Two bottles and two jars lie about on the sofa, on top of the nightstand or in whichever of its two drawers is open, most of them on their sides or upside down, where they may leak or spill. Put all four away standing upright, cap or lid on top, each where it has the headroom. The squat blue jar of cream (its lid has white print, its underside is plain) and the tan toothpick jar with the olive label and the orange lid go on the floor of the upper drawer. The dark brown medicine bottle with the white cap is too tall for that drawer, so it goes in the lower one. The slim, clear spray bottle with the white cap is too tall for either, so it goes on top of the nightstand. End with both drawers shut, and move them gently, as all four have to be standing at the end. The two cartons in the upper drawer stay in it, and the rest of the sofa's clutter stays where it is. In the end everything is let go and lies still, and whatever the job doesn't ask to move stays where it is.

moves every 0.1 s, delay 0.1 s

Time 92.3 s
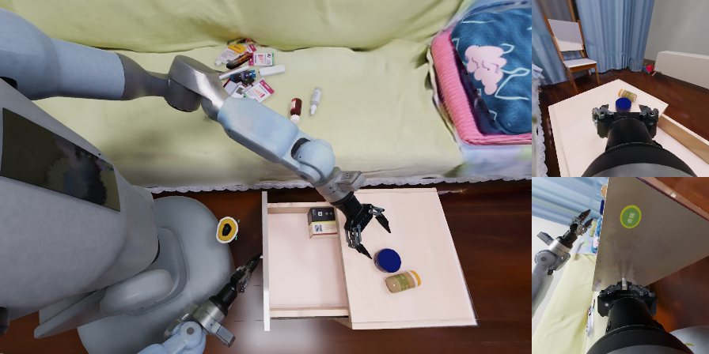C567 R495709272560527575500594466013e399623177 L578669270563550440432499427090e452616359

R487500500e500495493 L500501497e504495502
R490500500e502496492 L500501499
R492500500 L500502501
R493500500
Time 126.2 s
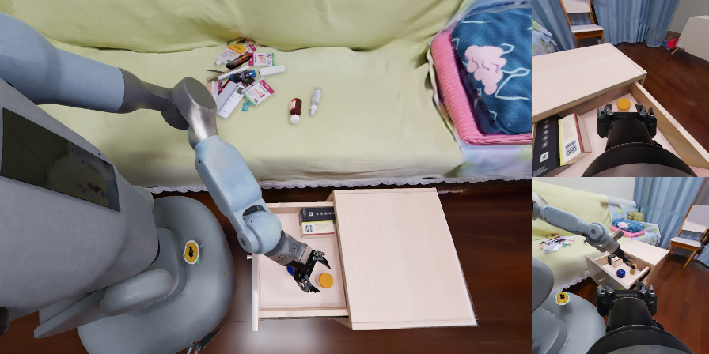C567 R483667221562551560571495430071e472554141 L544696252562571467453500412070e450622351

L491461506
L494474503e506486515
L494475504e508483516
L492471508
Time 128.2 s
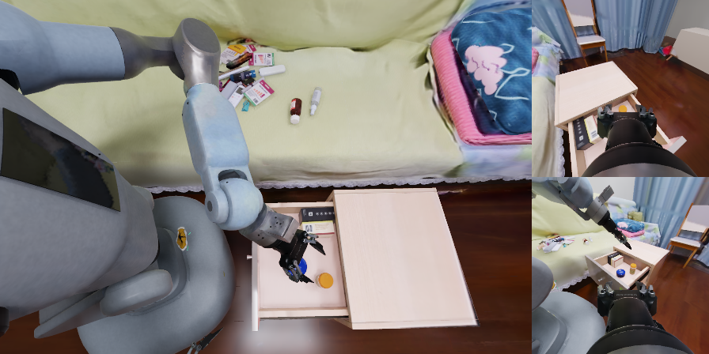C567 R483667221562551559571495430071e472554141 L534663257562570466452500412070e459601368

L501500502
L501500502
L501500502
L501500502
L501500502
L501501502
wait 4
R500499501495502502460 L500497509
R500498502491504504460 L500493516
R498497516490506508460 L499493527502502501500
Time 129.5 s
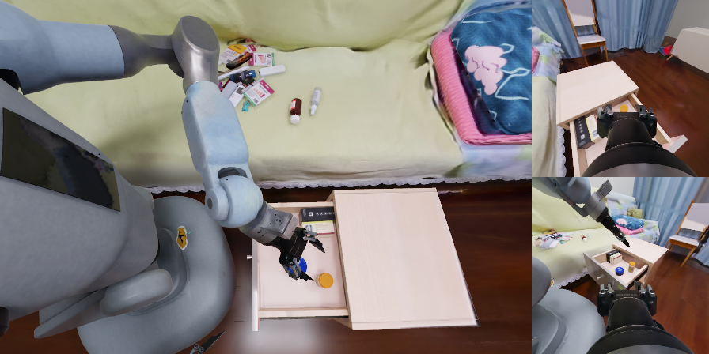C567 R483668220562557554570491429042e472554141 L534663261563571467453500412070e458598371

R498501524490508510460 L498494532504505502500
R499504535495506510470 L500496537509508504500e502457523
R499509537500505509485 L499498536512510506500e509449517
R500514535504504507500 L502496538513510505500
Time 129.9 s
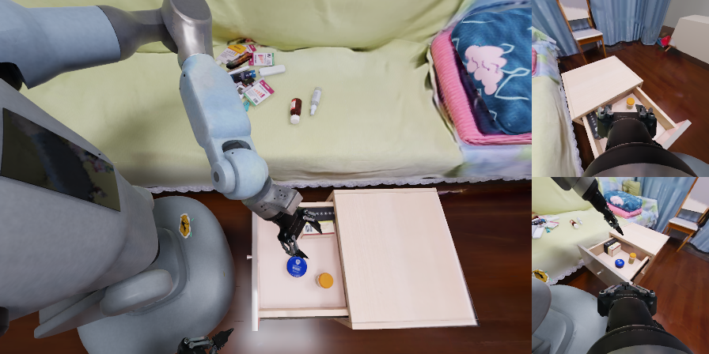C567 R482672230557571541564493423000e472558140 L532662273554578468443505418070e456587379

R499517533507503506500 L502499540513509505500
R501521529509502505500 L501500538511508505500
R502523527511503505500 L502499538511508504500e503455507
R503525524514504504500 L501501539511508504500e506445502
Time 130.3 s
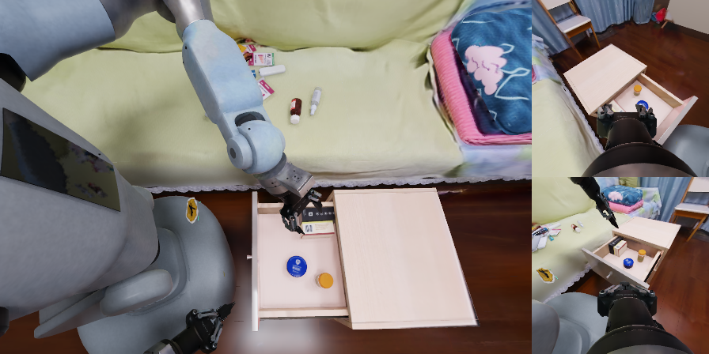C567 R481680242553570548560509421000e470571141 L532662288543586474432512427070e457571383

R504526523516504503500 L502500540511508504500
R505526516517504503500 L501501539510507504500
R505524513517504502500 L500501539510506504500e503455494
R506522508517504501500 L500502539510507504500e504458491
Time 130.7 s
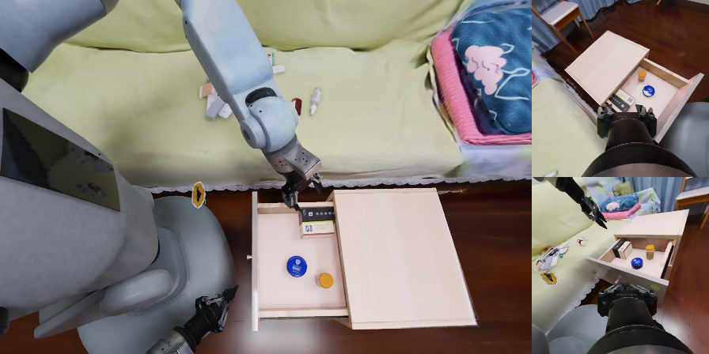C567 R483688251553558561554532422000e468584143 L531663303535592482424516437070e458553383

R505520507518504501500 L502501539510507504500
R506518502517505501500 L501502540510506504500
R506516501517505501500 L500503538510506504500
R506514495514506501500 L499503537509506504500e505470486
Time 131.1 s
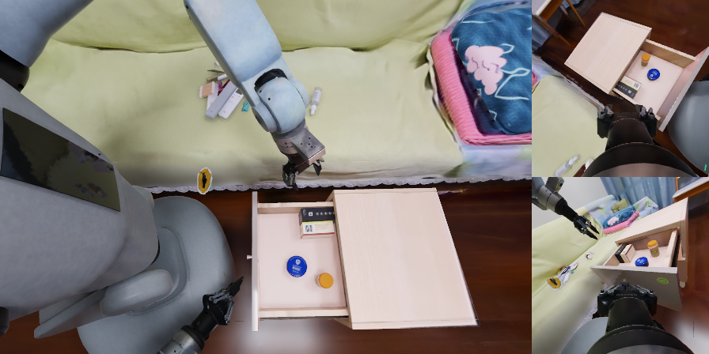C567 R485693256555540573549554432000e459594144 L530664318528596491417519447070e459541380

R506513491510505500500 L499503538509506504500e506469483
R508507495505503500500 L500502540510507504500
R511504497 L500503539510507504500
R513501500e485501499 L500504538509506504500
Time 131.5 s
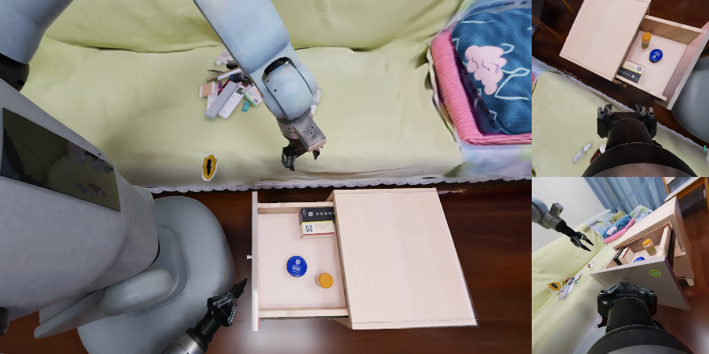C567 R488697254559534573546560435000e445599144 L529665333521598500411520458070e461532374

R515500501e481501499 L500504537509506504500e509481479
R520500499 L500505537510506504500e511481476
R526500499 L500504539511506504500
R535499500 L499505539510506504500
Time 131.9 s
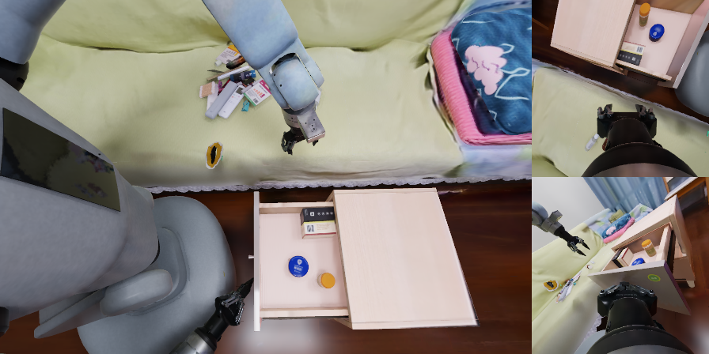C567 R494697254558535574545561435000e442600144 L529667347516598511407519469070e463526368

R538499500e495506503 L499505537509507504500
R538499500e493507503 L499505536510507504500
R537498499 L499506537511507505500
R536499500 L499507535511508505500
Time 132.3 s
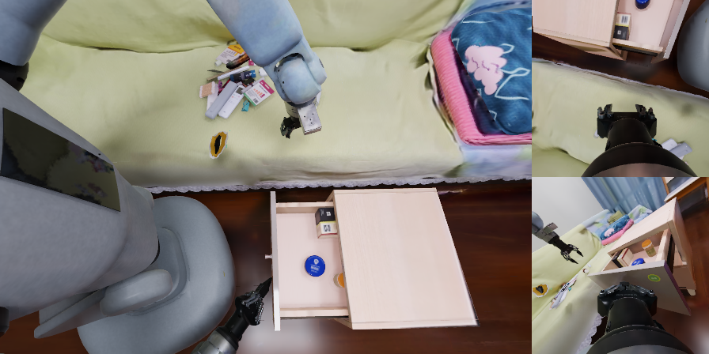C567 R508697255558535574546561435000e443602145 L528669362512597523403516481070e466526364

R537499500 L498509536511508505500
R538499500 L497510536512508506500
R537499500 L497511535513509506500e510516496
R538499500 L498513532514510506500e511520496
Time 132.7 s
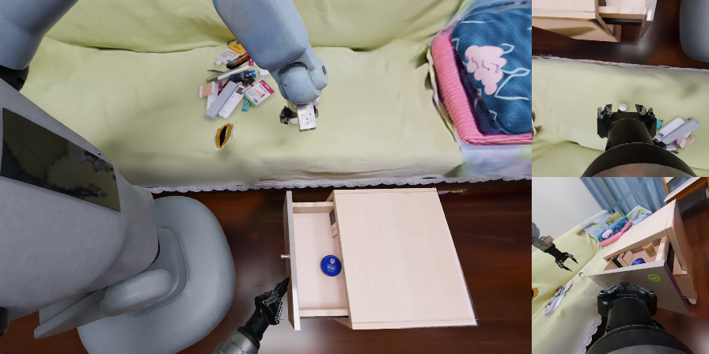C567 R521697255558535574546561435000e446604147 L528672377509592539401511496070e471529359

R537499500 L497516528514510506500
R538498500 L499513518513509505500
R537498499 L499511511511507504500
R536498499 L500508506508505503500e505516500
